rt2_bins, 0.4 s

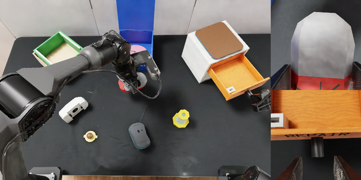R 262 -379 133, 47 20 -86, 39 -92 0, 34. L 347 33 89, 9 -11 -99, -91 -40 -4, 61. Camera -1 -5 718, 44 3 -90, 0 -100 -3

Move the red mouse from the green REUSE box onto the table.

0 128 128 128 128 128 128 167 120 113 106 126 127 101 127
